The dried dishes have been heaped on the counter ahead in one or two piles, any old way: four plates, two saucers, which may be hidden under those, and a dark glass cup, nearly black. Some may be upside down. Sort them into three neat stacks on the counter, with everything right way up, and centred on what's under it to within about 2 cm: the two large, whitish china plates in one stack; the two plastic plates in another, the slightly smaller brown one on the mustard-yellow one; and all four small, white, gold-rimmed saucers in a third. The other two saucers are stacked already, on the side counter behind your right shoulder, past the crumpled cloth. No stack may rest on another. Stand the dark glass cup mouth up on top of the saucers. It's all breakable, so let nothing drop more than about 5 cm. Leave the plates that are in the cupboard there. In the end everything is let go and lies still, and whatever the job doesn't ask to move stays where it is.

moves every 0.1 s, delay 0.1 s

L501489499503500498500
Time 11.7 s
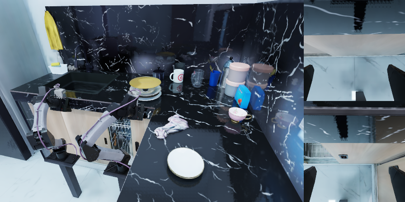C529 R471651468522551583597497477087 L338656500520556580597499476087

L503478499505500496500
L507451498512500491500
L511425498519501488500
L522416500522504481500
L533419503520507475500
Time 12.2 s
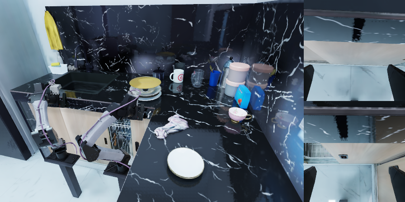C529 R471651468522551583597497477087 L338643499520546586598495480087

L547433510513510465489
L555443515507511457489
L570457513496513448483
L575469511486513443489
L577480505476512442483
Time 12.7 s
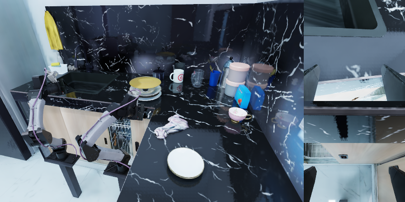C529 R471651468522551583597497477087 L359617504552512585581462456070

L575482501472510444489
L574484502470510450485
L572487507469509455491
L573493515468509462491
L574499519469510468500
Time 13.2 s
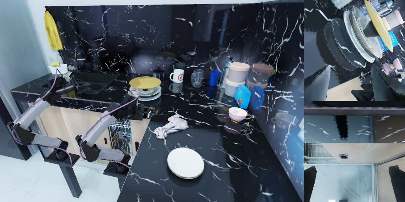C529 R471651468522551583597497477087 L395608502576491564526414457047

L576502517472510473494
L578506514473511477500
L574502506477511480494
L571499503479510482500
L556488502486506486500
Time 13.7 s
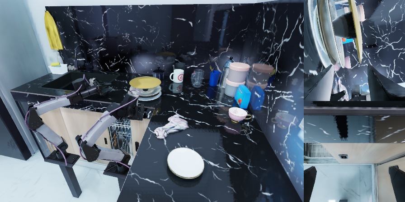C529 R471651468522551583597497477087 L430614508584487552493401487038

L541475502492502488500
L518468502498499490500
L504469501501498492500
L498474501502498494500
L498478500502499495500
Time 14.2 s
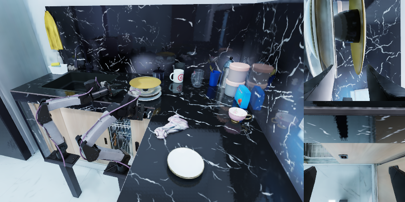C529 R471651468522551583597497477087 L444614508585487551486401500037

L499480499502499495500
L499481499502500495500
L499481499503500496500
L499482499503500496500
L499482499503500496500
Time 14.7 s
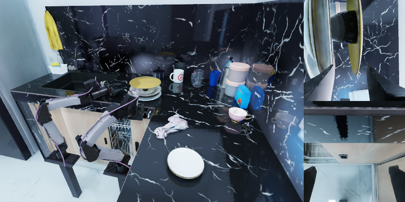C529 R471651468522551583597497477087 L444614509585486551484401500037

L499482499503500496500
L499482499503499496500
L499482499502499496500
L499482499502500496500
L499482499503500496500
L499482498503500496500
L499482499503500496500
L500483499503500496500
L500483499503500496500
L500483499502500497500
L500484499502500497500
L499484499502500497500
L499484499502500497500
L500484499502500497500
L499484499502500497500
L499484499502500497500
L500484499502500497500
L499484499502499497500
L499484499502499497500
L508480500502500497505
L517476500502500497505
L524474500502500497500
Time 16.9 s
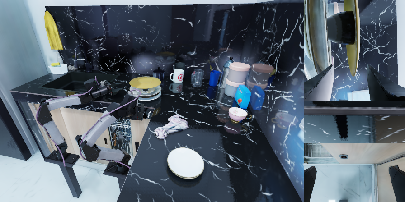C529 R471651468522551583597497477087 L445612509585485551483401499040

L525475500502499497500
L524474501502499497500
L524474502502499497500
L519478502503499497500
L515482502503498498500
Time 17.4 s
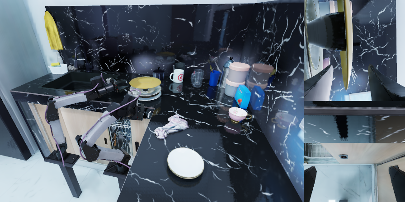C529 R471651468522551583597497477087 L456607510585485550483402500041

L515485502502498498500
L516483502503499498500
L517483502503499498500
L517484502503499498500
L511485501503499498500
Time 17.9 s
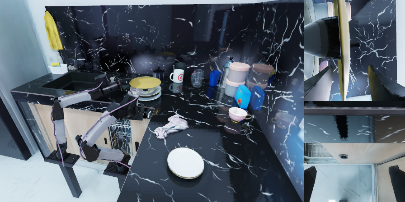C529 R471651468522551583597497477087 L463605511585485551482402500041

L505486500503499499500
L500486499503499499460
L499485498503499498460
L500487498503499498480
L501491499
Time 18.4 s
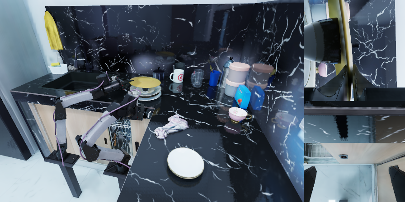C529 R471651468522551583597497477087 L465604511585484551482402499005

L501492499
L501492499
L499482498
L498472498503499499497
L496464498504499498497
L495459498504499496497
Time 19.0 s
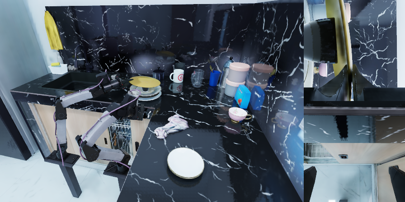C529 R471651468522551583597497477087 L465602511585486551484401500004

L492453497505499495497
L490449497505499494497
L491457497505499494497
L493468497504500495497
L497483499503500497497
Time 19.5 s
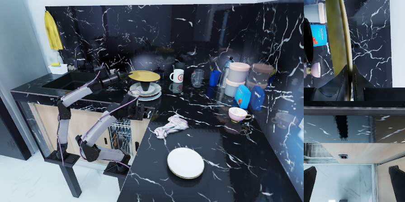C529 R471651468522551583597497477087 L464590511585484551483402498004

L499491500503500497497
L500494500503499497497
L500496500503499497497
L501501501
L499498500
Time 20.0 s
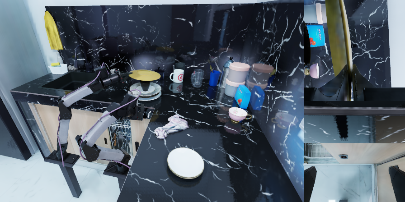C529 R471651468522551583597497477087 L465591511584483551482402498004

L496492498503500498497
L495488497503500497497
L495488497503500497497
L495488497503499497497
L495488498503499497497
L494488498503499497497
L494488498502500497497
L494488497502500497497
